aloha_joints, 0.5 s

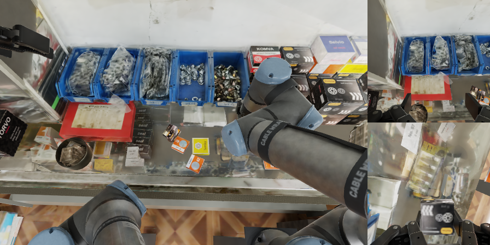R joints -62 -92 -134 -44 90 101, 406 -213 55, 0 0 -100, -96 -29 0, 52. L joints -45 -53 -111 -86 69 42, 376 321 432, 48 -3 -87, -4 -100 1, 88. Camera 58 -10 734, 48 2 -88, 3 -100 -1
[-0.794, -0.921, -1.931, -1.501, 1.205, 0.738, 1.00, -1.088, -1.610, -2.336, -0.766, 1.572, 1.757, 0.59]

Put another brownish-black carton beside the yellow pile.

[-0.794, -0.921, -1.931, -1.501, 1.205, 0.738, 1.00, -1.378, -1.597, -2.373, -0.742, 1.572, 1.760, 0.13]
